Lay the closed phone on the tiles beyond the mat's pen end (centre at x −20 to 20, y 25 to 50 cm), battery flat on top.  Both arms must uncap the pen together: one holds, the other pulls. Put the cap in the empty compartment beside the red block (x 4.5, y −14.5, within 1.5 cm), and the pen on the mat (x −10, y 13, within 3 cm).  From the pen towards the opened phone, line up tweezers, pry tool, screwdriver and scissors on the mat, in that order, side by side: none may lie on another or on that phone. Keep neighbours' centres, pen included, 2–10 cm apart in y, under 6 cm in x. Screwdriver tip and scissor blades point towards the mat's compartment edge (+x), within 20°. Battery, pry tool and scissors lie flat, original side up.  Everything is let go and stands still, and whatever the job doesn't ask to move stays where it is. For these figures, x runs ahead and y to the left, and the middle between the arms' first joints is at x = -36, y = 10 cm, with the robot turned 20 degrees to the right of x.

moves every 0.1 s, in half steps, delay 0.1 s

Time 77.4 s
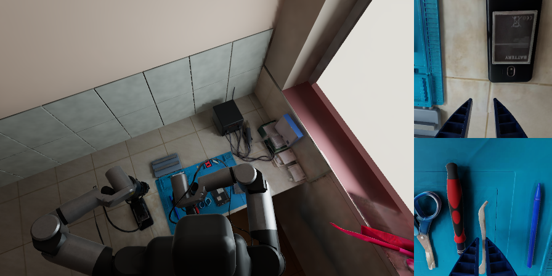C567 R471808297499600500408500462006e535718304 L416797303500600500412500453026e372707258

hold
hold
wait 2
R500510500
R500516500
R503518500e492486499
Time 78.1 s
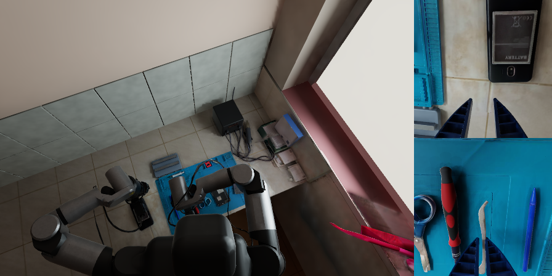C567 R470809296500600501408500461006e533718304 L416797303500600500412500453026e372707258

R502516499e490480500
R502512506
R500510503
R501510502
R501512502
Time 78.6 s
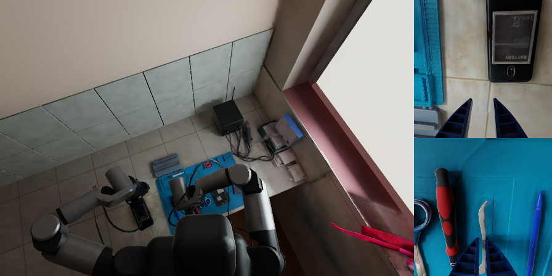C567 R470812296500600501408500461006e531716304 L416797303500600500412500453026e372707258

R500510500e492490499
R500506500e493488501
hold
hold
hold
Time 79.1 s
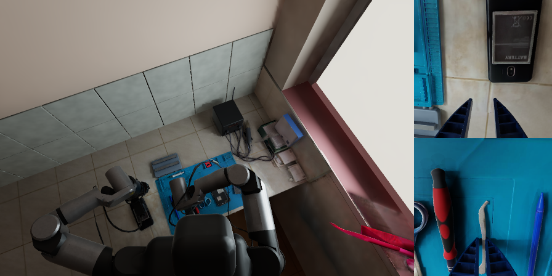C567 R470814296499600501408500461006e530716304 L416797303500600500412500453026e372707258

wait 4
R503502500499500498514
R503502500499500498511
R503500500500500500507
hold
hold
hold
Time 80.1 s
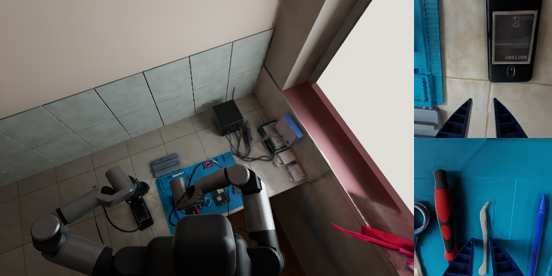C567 R470814296500600501408500461017e531715304 L416797303500600500412500453026e372707258

R500480500
R500460500
R521446522500514500500
R546444540501530502500
R534464532503522500500e538462505
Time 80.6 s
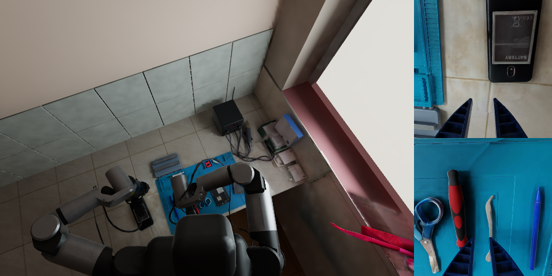C567 R474806298500600500405500468017e533711305 L416797303500600500412500453026e372707258

R509486508e508478501
hold
hold
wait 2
R504498507e508502501
R517498530498498504500e534512503
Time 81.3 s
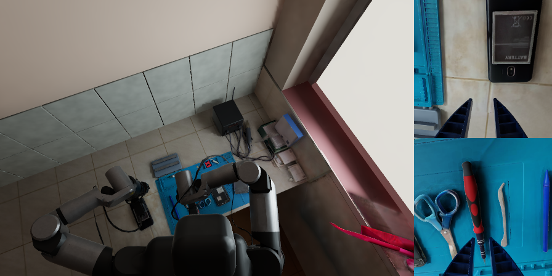C567 R477803301500600501404501473017e539708305 L416797303500600500412500453026e372707258

R538498562498500507500e568522504
R567502585498504507500e592530499
R596508595499504506500e608534489
R626514596e614536478
R644518584500506497500e610532469
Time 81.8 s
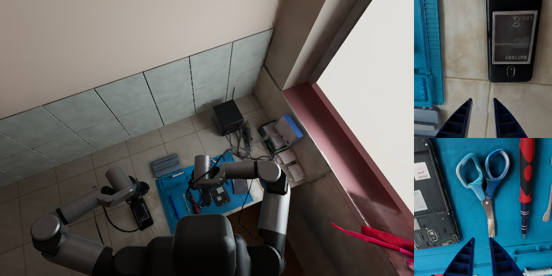C567 R489804316496600500404496471017e554713305 L416797303500600500412500453026e372707258

R646520567501506494500e594524466
R625516545499504493500e573516469
R583510525499504496500e545510479
R533504509e520504489
R507500502
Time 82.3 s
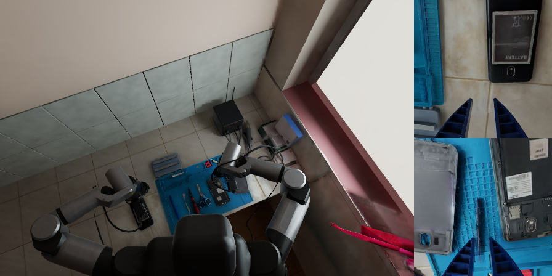C567 R521808331500600500404500473017e575718298 L416797303500600500412500453026e372707258

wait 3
R501502502
R501508502
R503512500500502500500
R503512500e495488504
R503514497e494484505
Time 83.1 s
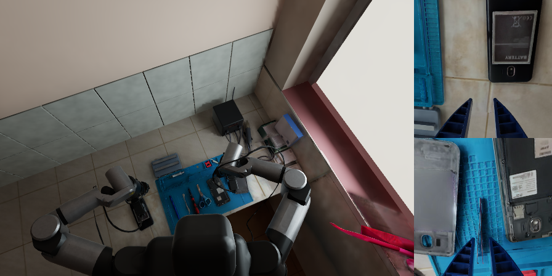C567 R521809331499600501404499474017e576718298 L416797303500600500412500453026e372707258

R507510502500502497500
R506510501
R503512500500502500500
R503512500
R504514499499504498500
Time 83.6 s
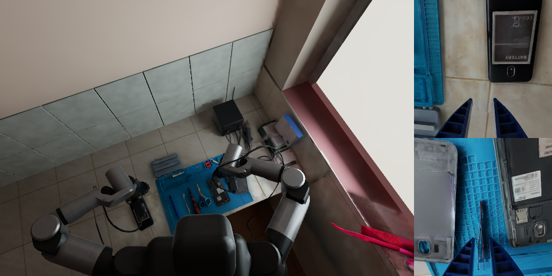C567 R521812331500600501403500475017e575717298 L416797303500600500412500453026e372707258

R502510499
R500506497e497492503
Re498490501
hold
hold
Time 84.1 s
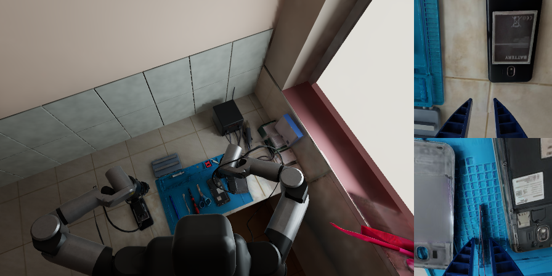C567 R521813331500600500403500476017e574717299 L416797303500600500412500453026e372707258

hold
R501500502500500500484
R501500502500500500484
R501500502500500500495
R500500500500500500495
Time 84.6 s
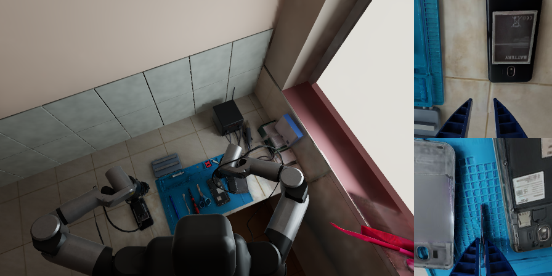C567 R521813331500600500403500477006e574716299 L416797303500600500412500453026e372707258

R500500500500500500495
R500480500
R500460500
R474446488503482500495
R447442471501466502495
R457464476501476502495
R482486494501492502495e491482505
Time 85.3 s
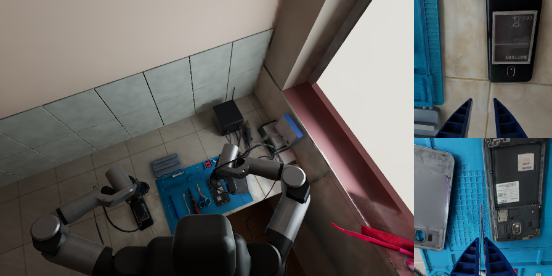C567 R516803327500600500406500465006e574712299 L416797303500600500412500453026e372707258

Re496488501
hold
hold
hold
R487502497e488502505
R450506487e461508516
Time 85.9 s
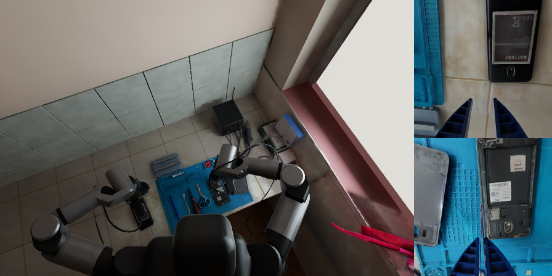C567 R515803327500600500407500463006e571710300 L416797303500600500412500453026e372707258

R401512465e425518525
R364514441e392524529
R346516420498494501495e371524523
R342514402498494501495e360524512
R357514392e361522498
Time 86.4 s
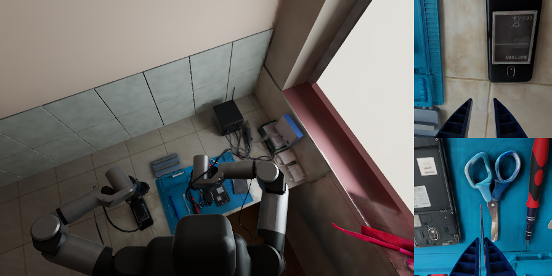C567 R486806314499600500407499463006e550714305 L416797303500600500412500453026e372707258

R380512392502494499495e375518486
R412508409502494499495e399514482
R448506440e438510484
R480502475e472504492
R496500495
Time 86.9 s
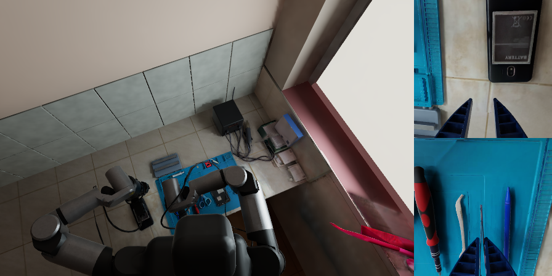C567 R463808293499600500408499461006e526718303 L416797303500600500412500453026e372707258

hold
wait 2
R500508500
R500516500
R500518497e487486497
R499514496e486478499
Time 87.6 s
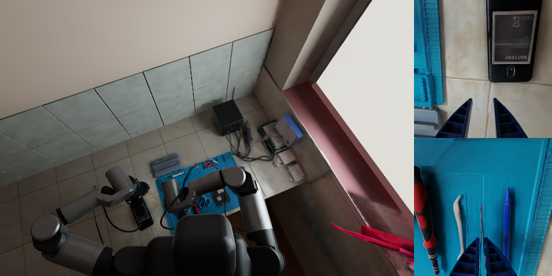C567 R463810293499600500408499461006e525718302 L416797303500600500412500453026e372707258

R501510504
R500510500
R499510498
R499510498
R499508498e492492499
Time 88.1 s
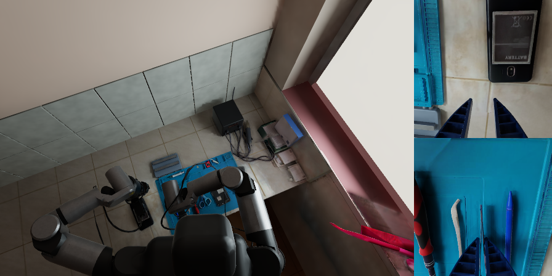C567 R463812293500600501408500461006e524716302 L416797303500600500412500453026e372707258

R500504497e493490498
hold
hold
hold
R499500498500500500514
R499500498500500500511
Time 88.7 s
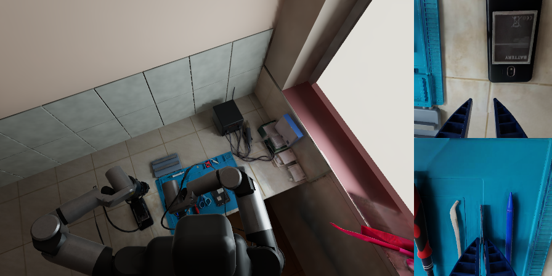C567 R463813293499600500408500461007e523715302 L416797303500600500412500453026e372707258

R499500498500500500507
hold
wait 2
R500476500
R500452500
R517444512500500500525
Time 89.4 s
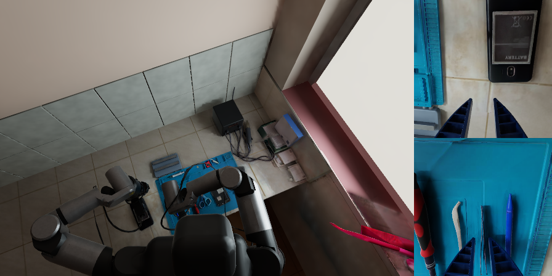C567 R463810293500600500408500461016e524713302 L416797303500600500412500453026e372707258

R538450521500500500525
R549452525501500502514e551448512
R549452522e552446506
R531472519
R511492507
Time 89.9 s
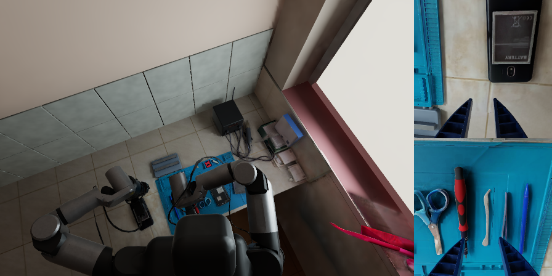C567 R472799297500600501408500461040e533703304 L416797303500600500412500453026e372707258

hold
hold
hold
hold
hold
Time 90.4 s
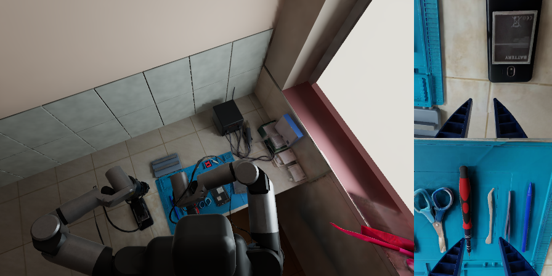C567 R473798297500600501408500461040e534703304 L416797303500600500412500453026e372707258

hold
hold
hold
hold
hold
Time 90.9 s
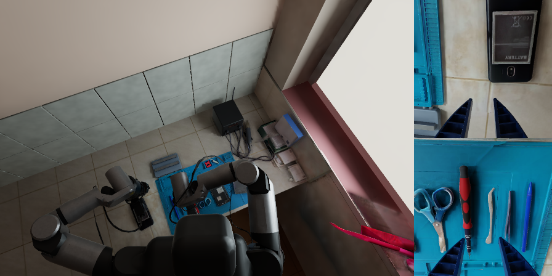C567 R473798297500600501408500461040e534703304 L416797303500600500412500453026e372707258

hold
hold
hold
hold
hold
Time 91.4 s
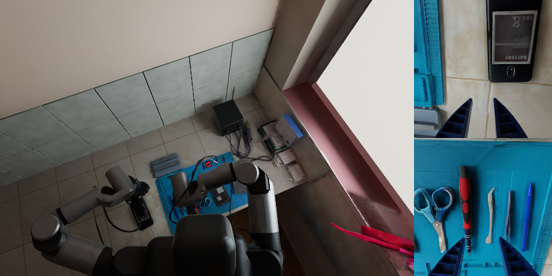C567 R473798297500600501408500461040e534703304 L416797303500600500412500453026e372707258

done
